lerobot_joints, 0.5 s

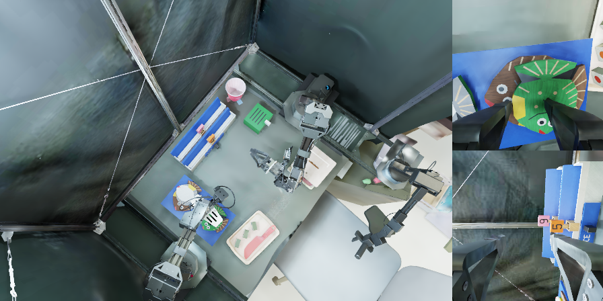R joints 21 26 13 -70 112 -136, 61 -97 208, 99 -12 -2, -2 0 -100, 53. L joints 15 -12 38 -6 67 23, 49 226 112, -11 3 -99, -99 10 11, 42. Camera -40 195 1511, 14 -17 -97, -78 -62 -1
{"right_j1.pos": 21.4, "right_j2.pos": 25.8, "right_j3.pos": 12.6, "right_j4.pos": -70.0, "right_j5.pos": 111.9, "right_j6.pos": -136.3, "right_grip.pos": 87, "left_j1.pos": 15.3, "left_j2.pos": -12.1, "left_j3.pos": 38.2, "left_j4.pos": -6.0, "left_j5.pos": 66.6, "left_j6.pos": 23.0, "left_grip.pos": 69}

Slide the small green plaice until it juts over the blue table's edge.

{"right_j1.pos": 21.4, "right_j2.pos": 25.8, "right_j3.pos": 12.6, "right_j4.pos": -70.0, "right_j5.pos": 111.9, "right_j6.pos": -136.3, "right_grip.pos": 89, "left_j1.pos": 8.0, "left_j2.pos": -14.4, "left_j3.pos": 40.7, "left_j4.pos": -6.8, "left_j5.pos": 65.8, "left_j6.pos": 16.6, "left_grip.pos": 69}
